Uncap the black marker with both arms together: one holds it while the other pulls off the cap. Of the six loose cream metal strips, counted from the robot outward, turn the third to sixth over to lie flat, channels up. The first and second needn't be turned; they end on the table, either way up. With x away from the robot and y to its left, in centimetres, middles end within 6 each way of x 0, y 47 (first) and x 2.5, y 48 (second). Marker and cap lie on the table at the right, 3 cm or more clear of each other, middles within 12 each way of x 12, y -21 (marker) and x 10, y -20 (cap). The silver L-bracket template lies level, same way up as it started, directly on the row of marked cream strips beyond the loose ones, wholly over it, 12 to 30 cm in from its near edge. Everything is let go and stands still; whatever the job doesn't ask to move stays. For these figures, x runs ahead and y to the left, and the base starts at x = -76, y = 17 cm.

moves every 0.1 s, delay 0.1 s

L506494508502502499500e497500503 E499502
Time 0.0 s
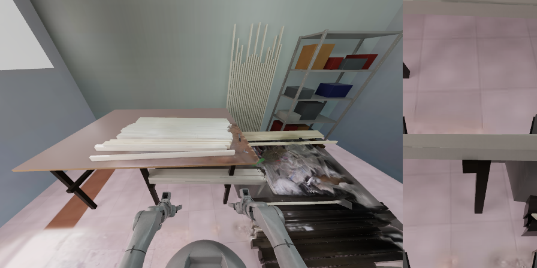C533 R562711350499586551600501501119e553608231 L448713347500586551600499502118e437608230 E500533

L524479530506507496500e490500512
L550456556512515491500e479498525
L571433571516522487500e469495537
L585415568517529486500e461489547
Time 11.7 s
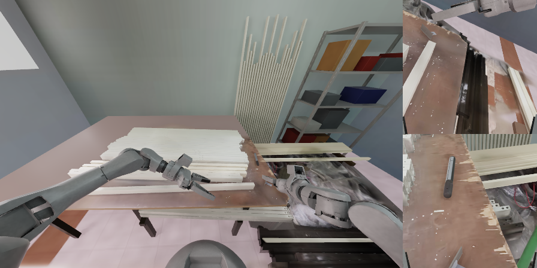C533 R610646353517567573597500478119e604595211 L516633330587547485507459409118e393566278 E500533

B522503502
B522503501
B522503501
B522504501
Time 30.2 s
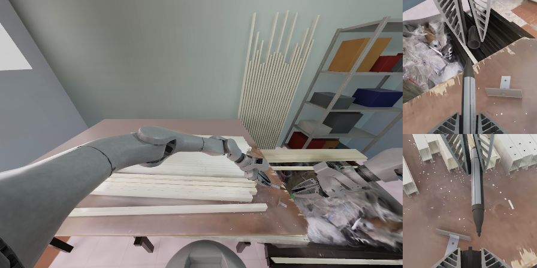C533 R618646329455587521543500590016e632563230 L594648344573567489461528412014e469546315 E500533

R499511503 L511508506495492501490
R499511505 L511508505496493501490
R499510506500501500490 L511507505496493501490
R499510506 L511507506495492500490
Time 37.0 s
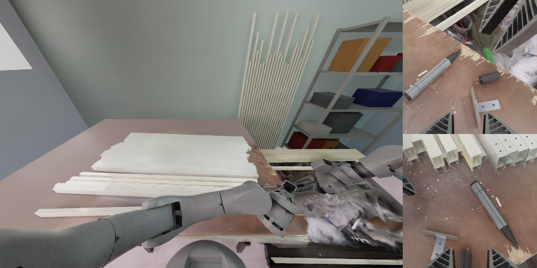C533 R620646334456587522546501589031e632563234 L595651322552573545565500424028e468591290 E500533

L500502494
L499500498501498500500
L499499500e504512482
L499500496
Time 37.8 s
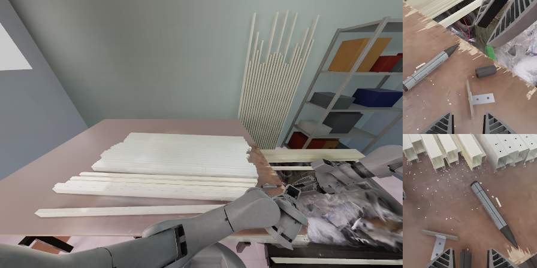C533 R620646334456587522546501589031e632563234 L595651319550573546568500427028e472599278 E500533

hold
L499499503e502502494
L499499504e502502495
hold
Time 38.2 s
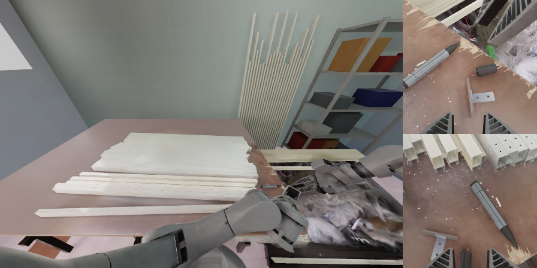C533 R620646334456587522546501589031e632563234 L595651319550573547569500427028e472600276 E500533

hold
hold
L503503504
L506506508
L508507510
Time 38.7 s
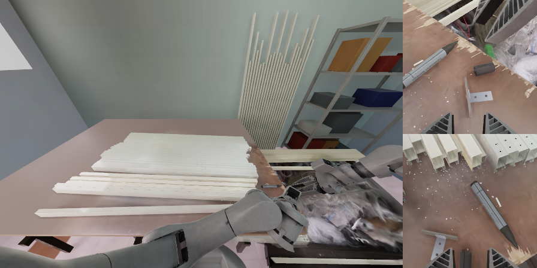C533 R620646334456587522546501589031e632563234 L596653320550573547568500427028e473600276 E500533

L509507510501500501500e510496499
L509507510e510497497
L509508506
L507507506
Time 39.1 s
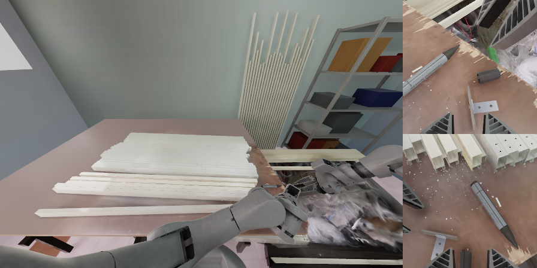C533 R620646334456587522546501589031e632563234 L600656324549573547568501427028e476597278 E500533

L507504508
L507504506
L507504505
L506504505
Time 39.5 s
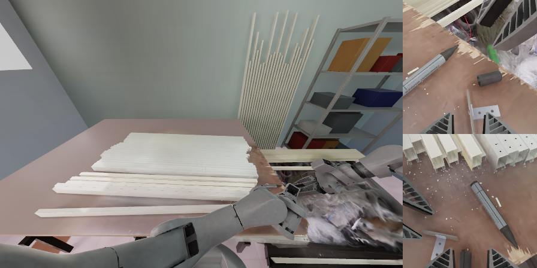C533 R620646334456587522546501589031e632563234 L602658326549573547568501427028e478596279 E500533

L505503505
L505503504e504499497
L504502504e504500497
L504503501
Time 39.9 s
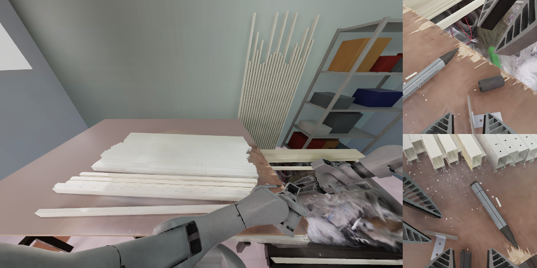C533 R620646334456587522546501589031e632563234 L604659328549573547568501427028e479595279 E500533

L503503502
L503502504
L503501504
L503501503
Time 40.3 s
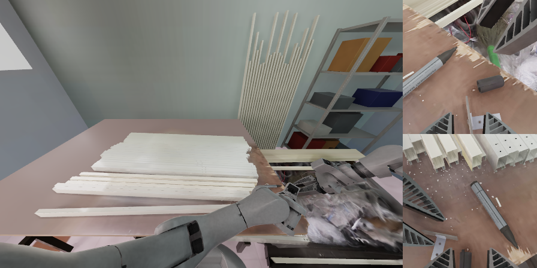C533 R620646334456587522546501589031e632563234 L604661328549573547568501427028e480594279 E500533

L503501502
L503501502
L503501502
L502500502
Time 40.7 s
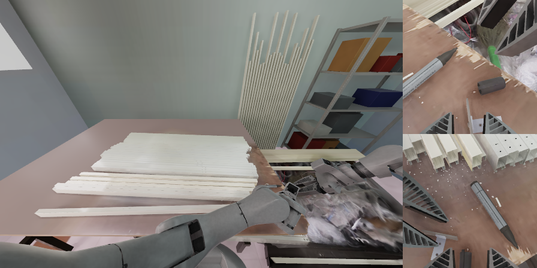C533 R620646334456587522546501589031e632563234 L605661329549573547568501427028e481594280 E500533

L502500502
L503501502
L503501502
L503501502
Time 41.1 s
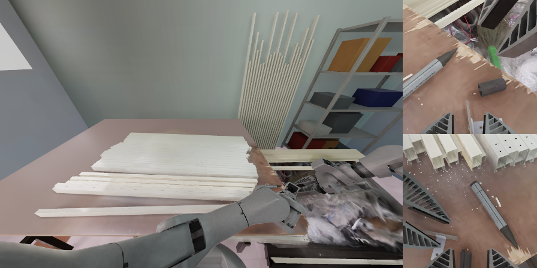C533 R620646334456587522546501589031e632563234 L606662330549573547568501427028e482593280 E500533

L503501502
L502500502
L502500502
L502500501
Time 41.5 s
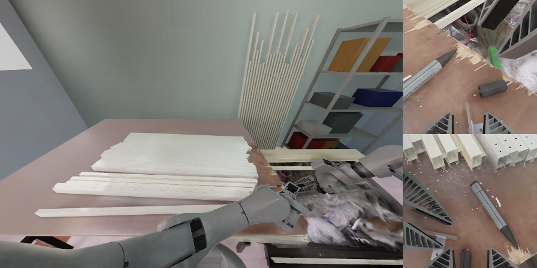C533 R620646334456587522546501589031e632563234 L606662330549573547568501427028e482592281 E500533

Le500497505
Le499497505
L499500502
L500502499
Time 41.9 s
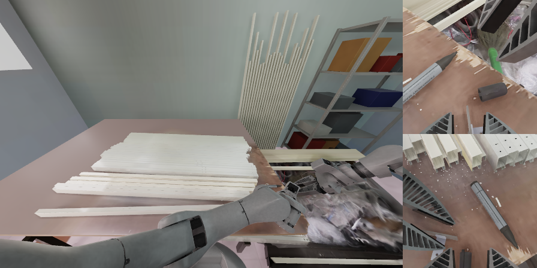C533 R620646334456587522546501589031e632563234 L606662331549573547568501427028e482592281 E500533

hold
hold
hold
hold
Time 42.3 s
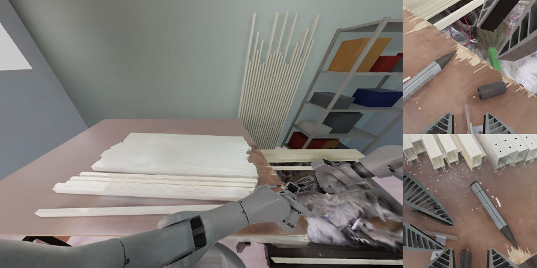C533 R620646334456587522546501589031e632563234 L607662330549573547568501427028e482592282 E500533

hold
L500500500500501500471
L500500500500501500471
L501499499500501500489
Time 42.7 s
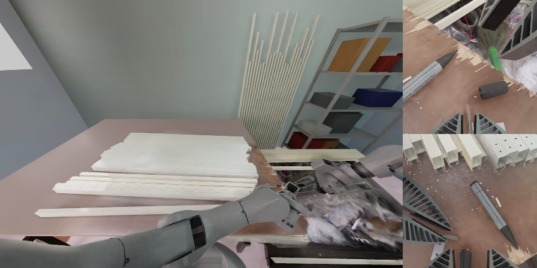C533 R620646334456587522546501589031e632563234 L606663331549573547568501427002e482591282 E500533

L501499498
hold
hold
L499494500
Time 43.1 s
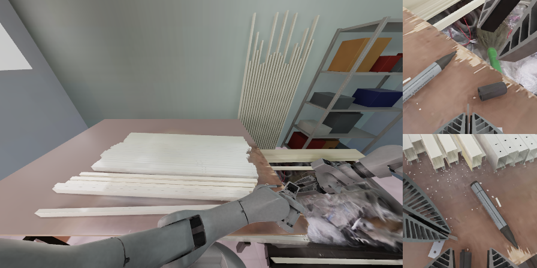C533 R620646334456587522546501589031e632563234 L607662330550573547568501426002e482591282 E500533

L499488501
L498485504
L498484503
L499484503
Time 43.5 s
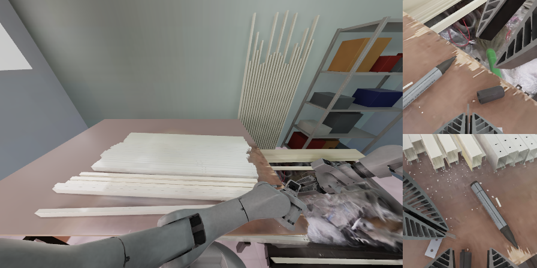C533 R620646334456587522546501589031e632563234 L606658330550573547567501426002e482591282 E500533

L499484503
L499484503
L497485504
L496485505
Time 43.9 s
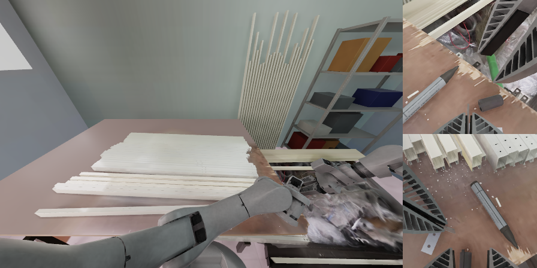C533 R620646334456587522546501589031e632563234 L606652331550573546567501426002e482591283 E500533

L494485506
L494486506
L494486506
L494486507
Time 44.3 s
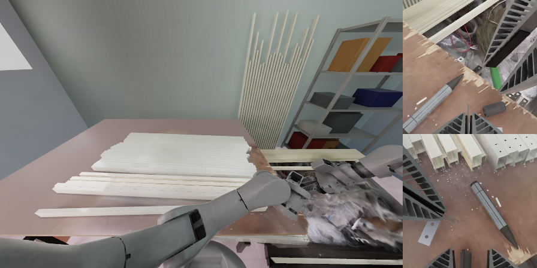C533 R620646334456587522546501589031e632563234 L604646332550573546567501426002e481591283 E500533

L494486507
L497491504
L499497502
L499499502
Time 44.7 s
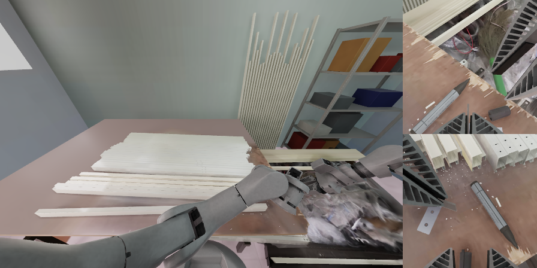C533 R620646334456587522546501589031e632563234 L603643334550573547567501426002e481591284 E500533

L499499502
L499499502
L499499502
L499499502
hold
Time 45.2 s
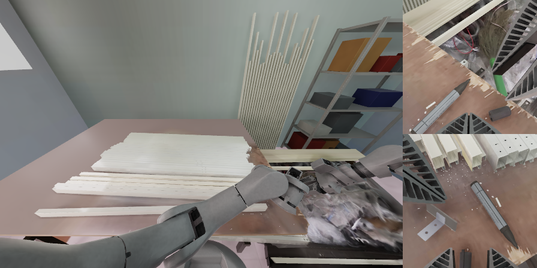C533 R620646334456587522546501589031e632563234 L603643334550573547568501426000e481591284 E500533

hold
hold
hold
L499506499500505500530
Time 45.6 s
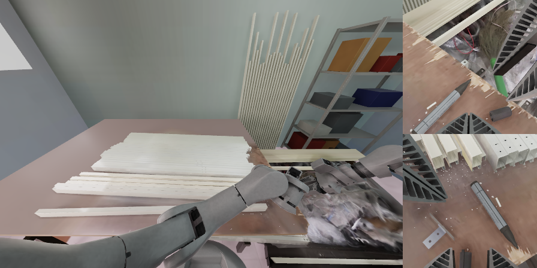C533 R620646334456587522546501589031e632563234 L603643334550573547568501426000e480590285 E500533

L499512497499511500530
L497513498500511500521
L496512500501511500500
L497514499500512500500e480482529
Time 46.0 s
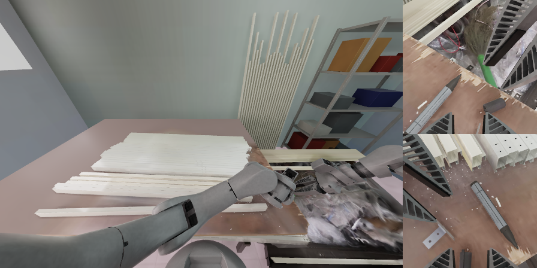C533 R620646334456587522546501589031e632563234 L603648331558573536553499415028e473587292 E500533

L497511503501510500500e484480527
L495509509502509500500
L497511503501510500500
L497511505501510500500
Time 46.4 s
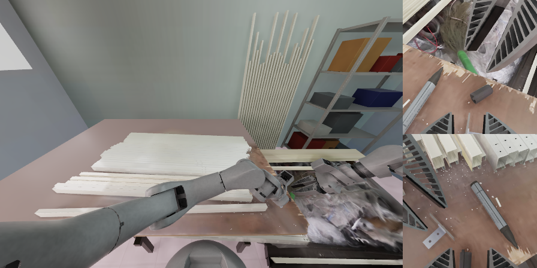C533 R620646334456587522546501589031e632563234 L602652330562573527541499409028e468582299 E500533

L498510506501507500500
L499509507502504500500
L501509504501503500500
L501508504501503500500
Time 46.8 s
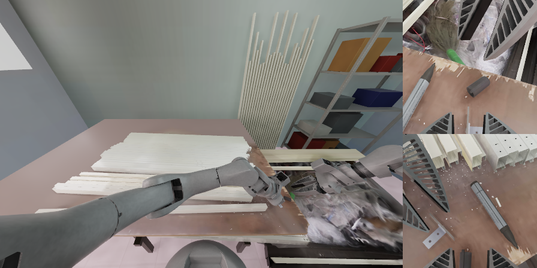C533 R620646334456587522546501589031e632563234 L602656330564573522533499406028e467578303 E500533

L501507504501503500500
L501507503
L501506503501502500500
L501504502e501494503
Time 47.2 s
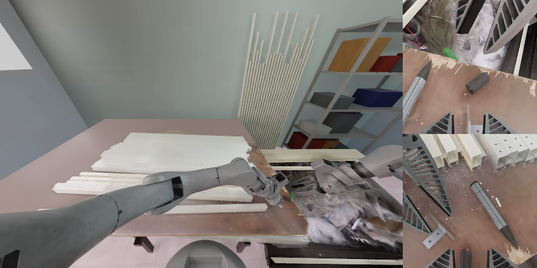C533 R620646334456587522546501589031e632563234 L603658330565573520530499405028e467577304 E500533

L501503503
L502504503
L502505502
L503504500
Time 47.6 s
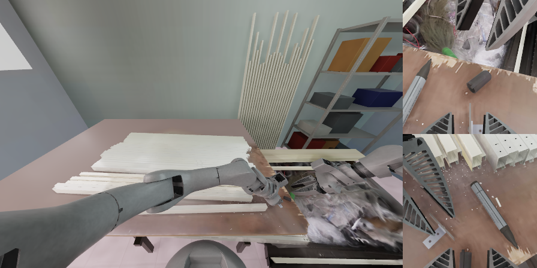C533 R620646334456587522546501589031e632563234 L603660331565573520529500404028e468575304 E500533

L502503500
L502503501
L502504501
L502504501
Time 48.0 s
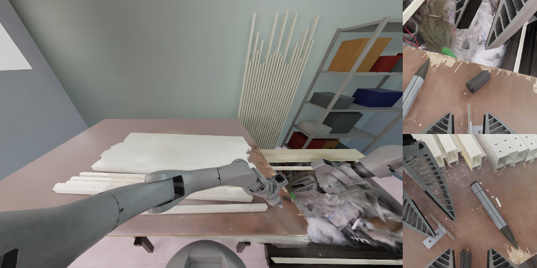C533 R620646334456587522546501589031e632563234 L604661331565573520529500404028e469575304 E500533

L502503501
L502503500
L502503500
L501504500
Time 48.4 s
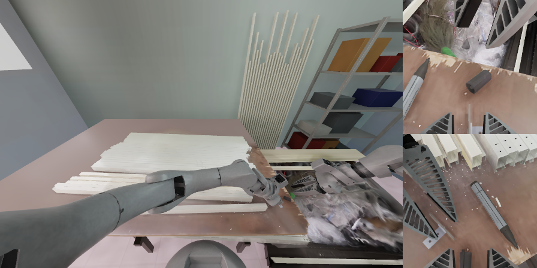C533 R620646334456587522546501589031e632563234 L604661332565573520530500404028e469575304 E500533

L501504501
L502504501
L502503500
L502503500
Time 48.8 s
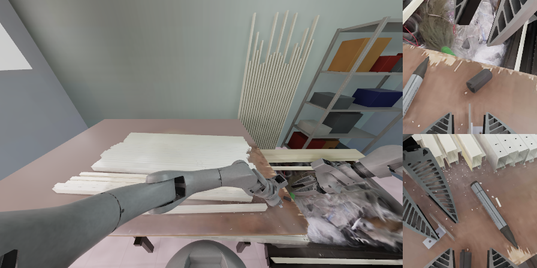C533 R620646334456587522546501589031e632563234 L605662332565573520530500404028e470575304 E500533

L501503500
L501502500
hold
hold
L501501500500501500471
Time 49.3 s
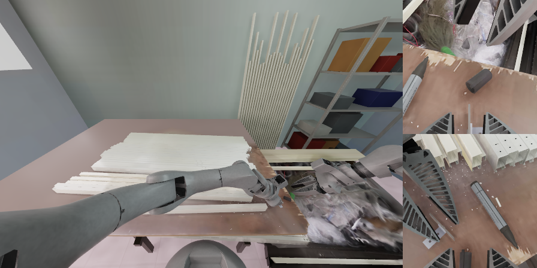C533 R620646334456587522546501589031e632563234 L605663332565573520529500404028e470575303 E500533

L500501500500501500471
L500500501501500500489
hold
hold
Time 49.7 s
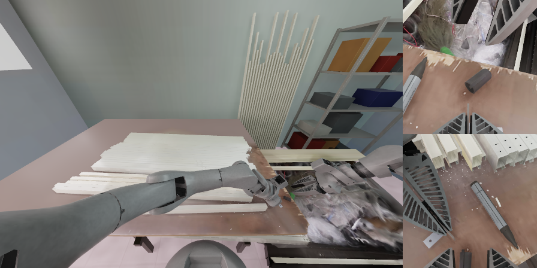C533 R620646334456587522546501589031e632563234 L605663332565573520529500404003e470575304 E500533

hold
L499494501
L499488501
L498485502
L498485500
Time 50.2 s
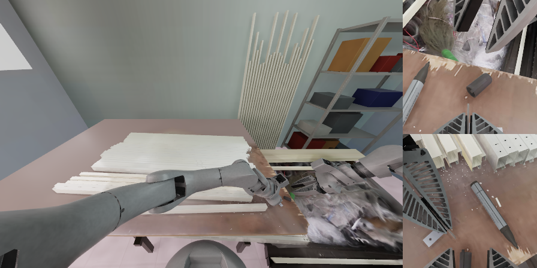C533 R620646334456587522546501589031e632563234 L605659332565573520529501404003e469575304 E500533

L498485500
L498485500
L498486500
L496486502
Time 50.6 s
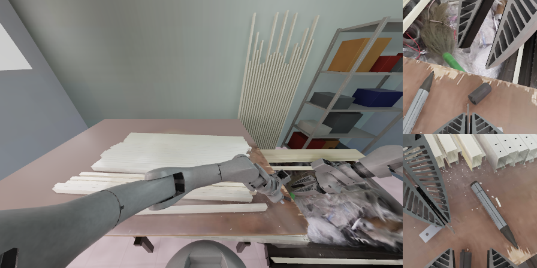C533 R620646334456587522546501589031e632563234 L605653333565573520529501404003e468573305 E500533

L495486503
L494487504
L494487503
L494486503
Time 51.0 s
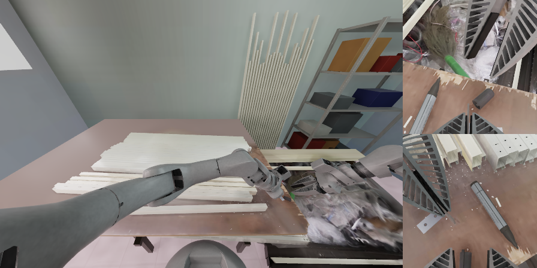C533 R620646334456587522546501589031e632563234 L603648334565573520529501404003e466572307 E500533

L494486503
L494487503
L496493502
L498498500
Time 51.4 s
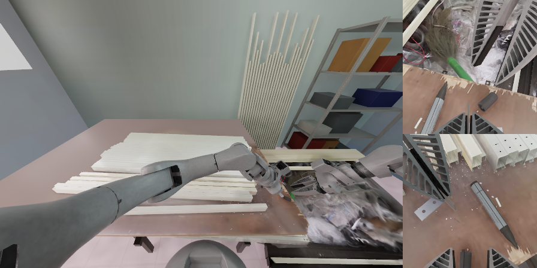C533 R620646334456587522546501589031e632563234 L601644336565573521529501404003e465571308 E500533

L499500498
L499500498
L499500498e499495503
Le499495503
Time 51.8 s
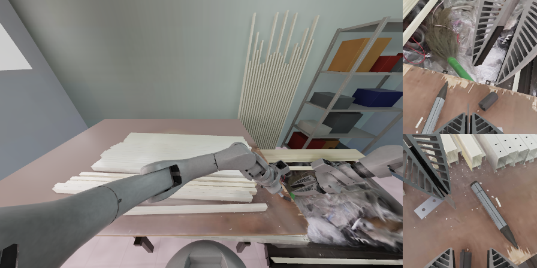C533 R620646334456587522546501589031e632563234 L601644335565573520529500404003e465570308 E500533

L500499502
hold
hold
L487502526499495500497e491499502
L447506591498484500497e469499506
